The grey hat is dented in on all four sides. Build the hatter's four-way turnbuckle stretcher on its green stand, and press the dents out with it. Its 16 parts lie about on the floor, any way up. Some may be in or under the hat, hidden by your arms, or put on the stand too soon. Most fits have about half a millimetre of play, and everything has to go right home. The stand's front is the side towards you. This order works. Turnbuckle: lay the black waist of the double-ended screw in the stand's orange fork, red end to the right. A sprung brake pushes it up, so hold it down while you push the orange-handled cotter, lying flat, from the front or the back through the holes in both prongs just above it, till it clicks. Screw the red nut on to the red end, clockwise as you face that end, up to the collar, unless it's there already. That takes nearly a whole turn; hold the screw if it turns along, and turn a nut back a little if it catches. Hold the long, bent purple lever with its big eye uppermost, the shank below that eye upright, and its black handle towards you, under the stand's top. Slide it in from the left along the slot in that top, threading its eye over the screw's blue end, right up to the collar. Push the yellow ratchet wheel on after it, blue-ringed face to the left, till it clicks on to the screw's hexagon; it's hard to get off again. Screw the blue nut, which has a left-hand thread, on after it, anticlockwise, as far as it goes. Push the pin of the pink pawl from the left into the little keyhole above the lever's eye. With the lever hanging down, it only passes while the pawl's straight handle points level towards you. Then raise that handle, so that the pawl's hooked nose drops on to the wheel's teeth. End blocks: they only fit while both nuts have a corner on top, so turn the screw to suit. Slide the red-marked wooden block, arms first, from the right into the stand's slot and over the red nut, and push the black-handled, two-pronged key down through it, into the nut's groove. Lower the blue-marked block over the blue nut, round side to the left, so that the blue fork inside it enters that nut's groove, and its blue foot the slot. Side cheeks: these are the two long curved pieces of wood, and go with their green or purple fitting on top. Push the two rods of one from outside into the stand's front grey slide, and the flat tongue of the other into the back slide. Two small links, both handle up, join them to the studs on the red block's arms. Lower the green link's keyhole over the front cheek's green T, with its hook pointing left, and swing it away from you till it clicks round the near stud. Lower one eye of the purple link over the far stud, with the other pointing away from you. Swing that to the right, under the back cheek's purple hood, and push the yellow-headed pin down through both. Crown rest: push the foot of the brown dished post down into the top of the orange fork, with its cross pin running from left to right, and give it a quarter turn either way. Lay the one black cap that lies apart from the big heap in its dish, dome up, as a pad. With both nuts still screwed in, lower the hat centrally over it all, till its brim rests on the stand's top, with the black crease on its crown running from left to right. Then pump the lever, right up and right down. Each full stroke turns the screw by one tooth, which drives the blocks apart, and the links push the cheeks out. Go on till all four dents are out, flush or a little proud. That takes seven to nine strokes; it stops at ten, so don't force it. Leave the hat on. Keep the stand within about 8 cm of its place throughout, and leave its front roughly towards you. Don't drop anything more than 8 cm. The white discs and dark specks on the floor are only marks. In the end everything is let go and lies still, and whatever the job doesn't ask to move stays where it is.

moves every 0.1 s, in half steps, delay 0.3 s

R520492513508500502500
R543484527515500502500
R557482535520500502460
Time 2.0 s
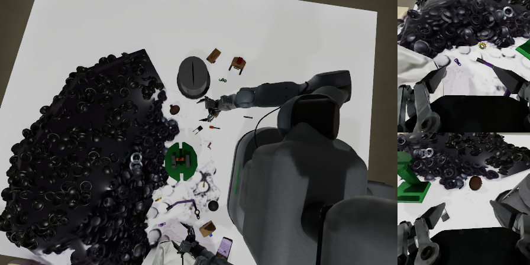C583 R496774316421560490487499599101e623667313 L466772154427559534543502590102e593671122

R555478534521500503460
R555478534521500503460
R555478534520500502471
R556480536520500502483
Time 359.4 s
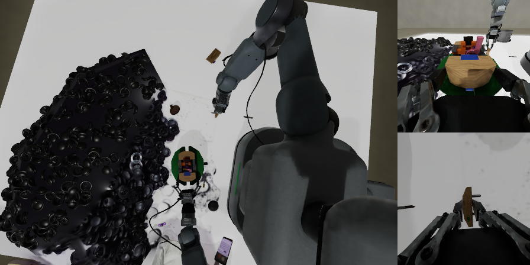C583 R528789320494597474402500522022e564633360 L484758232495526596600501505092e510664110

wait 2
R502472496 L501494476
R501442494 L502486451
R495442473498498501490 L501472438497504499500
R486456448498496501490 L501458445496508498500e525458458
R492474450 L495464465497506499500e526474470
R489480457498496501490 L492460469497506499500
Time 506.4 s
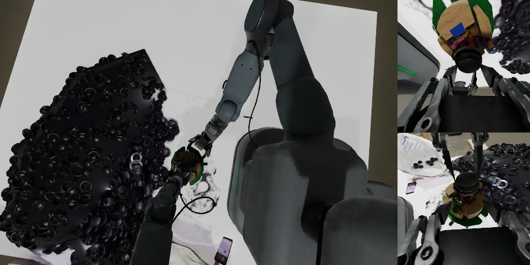C583 R491741251448558437422500563076e554634359 L483734244522587545411500545054e464600150

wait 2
L501500497501500497490
L501498494
L496500493
L498500497
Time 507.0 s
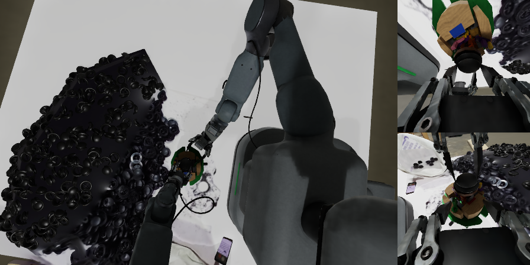C583 R491741251448558437422500563076e554634359 L483735244522587545411500545054e464601150

hold
hold
L497502499
L497506499
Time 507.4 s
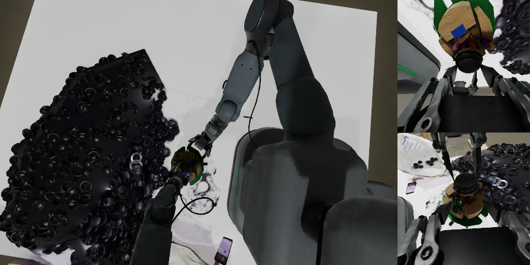C583 R491741251448558437422500563076e554634359 L483735243523586545411500545054e464601149

L498508501
L500510500
L500506500
hold
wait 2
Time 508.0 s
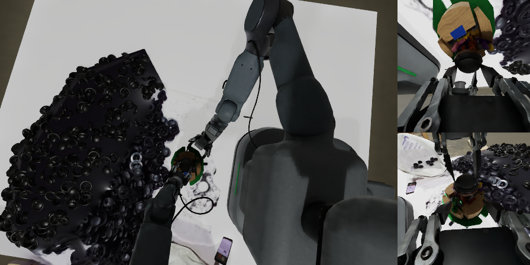C583 R491741251448558437422500563076e554634359 L483736243523586545411500545054e464602149

L500502500500500500514
L500500500500500500510
L500500500500500500508
hold
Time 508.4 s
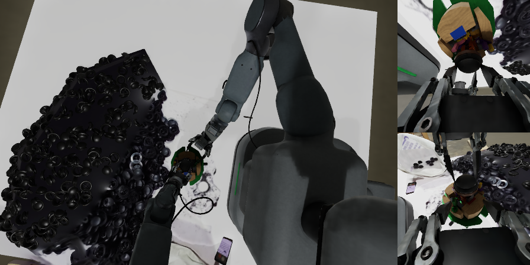C583 R491741251448558437422500563076e554634359 L483736243523586545411500545054e464602150

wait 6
R521498518501494494500
R542498537505488490500
R550498549507486489467
R550494542506484487467
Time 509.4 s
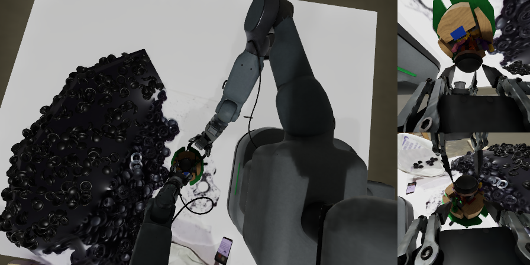C583 R492741252449558436422500562076e555633360 L483736243523586545411500545062e464602150

R551494543508484486477
R548492543506484487494
R549494544506484487500
R549496547508484486500
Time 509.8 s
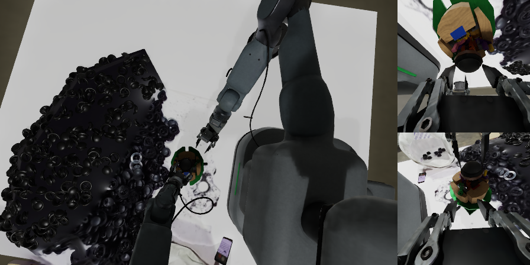C583 R502741261463566434416505553047e563625362 L483736243523586545411500545062e464602150

R547496548508484486500
R544494548508482486500
R545496549508482486500
R543498549507484489500
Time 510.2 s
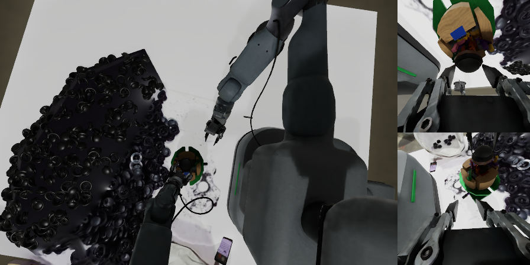C583 R514740269479572434411513543044e572618362 L483736243523586545411500545062e464602150

R545498549508484486500
R545498549508482486500
R544498550508482486500
R547498551508482486500
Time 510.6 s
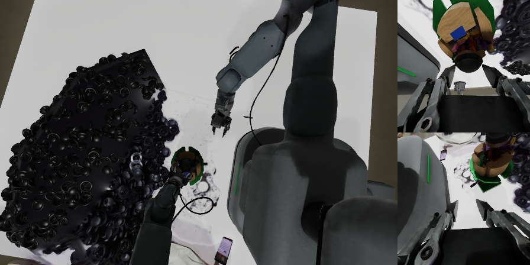C583 R525740279496576436407521531044e577614361 L483736243523586545411500545062e464602150

R544498550508482486500
R544500550509482485500
R543502553508480483500
R543502553508480483500
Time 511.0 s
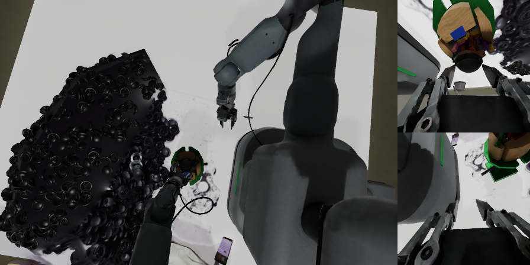C583 R537740289514579440407531519044e579613361 L483736243523586545411500545062e464602150

R537506555510478482500
R539508554509476480500
R535510556509474480500
R538512556509474480500
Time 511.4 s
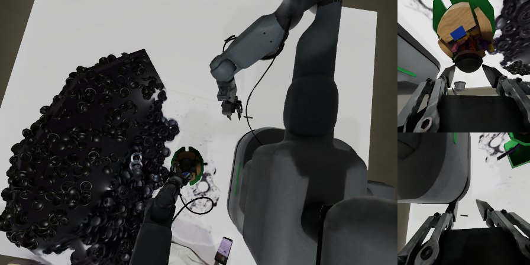C583 R547740299533579449409542507044e578614361 L483736243523586545411500545062e464602150

R538512556509474480500
R543510556510476479500e474530500
R543510556510476479500e477530498
R542510551510474479500
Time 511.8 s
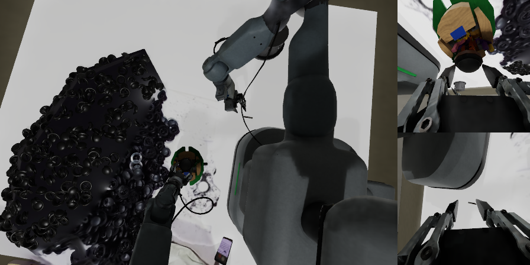C583 R556742311553576462417555493044e570618362 L483736243523586545411500545062e464602150

R540510553510474482500
R543510553509474480500
R547508555510474479500
R543510553512474481500
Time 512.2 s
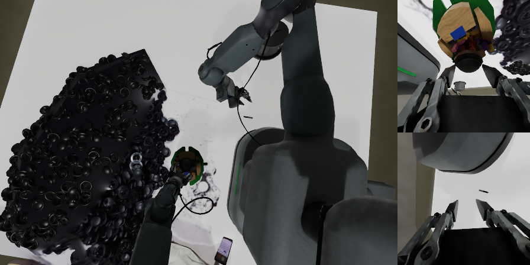C583 R564745322569569480428567482044e564624362 L483736243523586545411500545062e464602150

R546508554512474481500
R546508554512474481500
R546508554512474481500e451518491
R544508558513472483500
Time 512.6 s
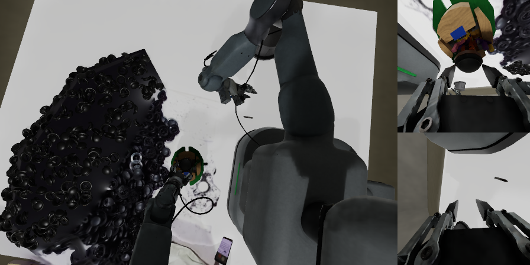C583 R573747334580560500442577475044e557629361 L483736243523586545411500545062e464602150

R540508560512472485500
R544508555511474484500
R547506555511472484500e450526482
R547506555512472485500e448528478
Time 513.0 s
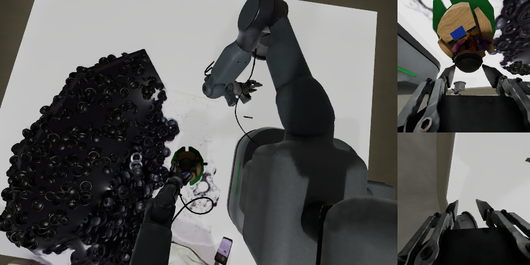C583 R582749346584549522457586471044e549633359 L483736243523586545411500545062e464602150

R542506559513472487500
R542508559513472487500
R545510557513472487500
R543512556513470487500e455552462
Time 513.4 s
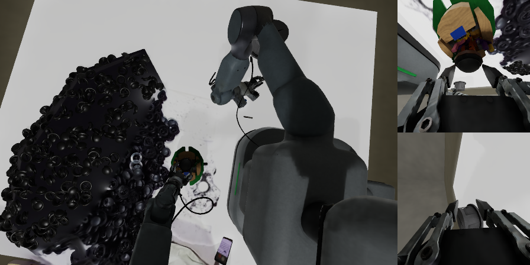C583 R591751357582538543473592471044e540639355 L483736243523586545411500545062e464602150

R536516557514468489500e449562449
R526518564514466489500
R525522565515466490500
R522526562516464492500
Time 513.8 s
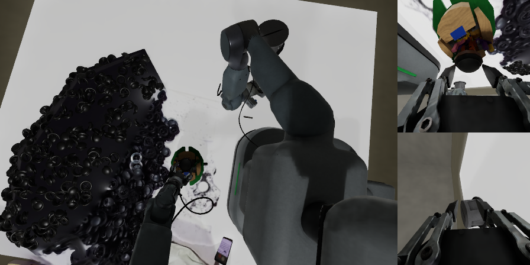C583 R599754368573527562486596475044e534650348 L483736243523586545411500545062e464602150

R520528561516464495500e495590425
R519526564516464495500e505590421
R506528570515462498500
R512528564516464499500
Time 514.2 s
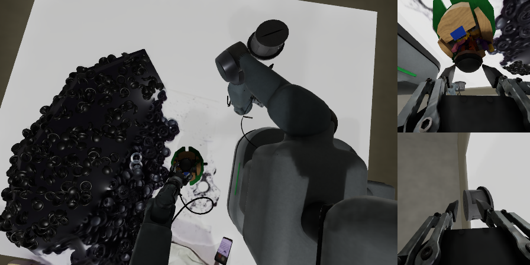C583 R603760380556516581497599483044e532665338 L483736243523586545411500545062e464602150

R508518540510478501500
R506514532507482500500
R500516538508480502500e539542457
R507516533508482502500e546542452
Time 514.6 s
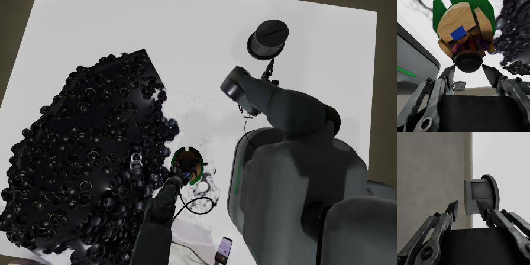C583 R606766392535507593502600492044e538681324 L483736243523586545411500545062e464602150

R498514530507484503500
R497508525504490502500
R501504521501494502500
R501502516501496502500
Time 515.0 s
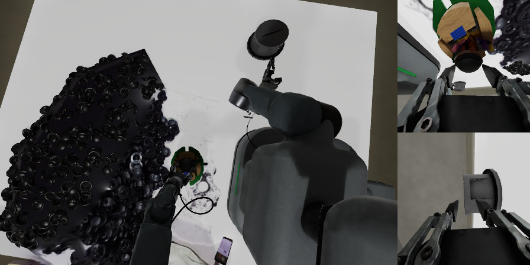C583 R607769398523502597502600497044e546688317 L483736243523586545411500545062e464602150

R502500515503496501500
R502500515e515510486
R501502513501496502500e514510484
R495504515501494502500
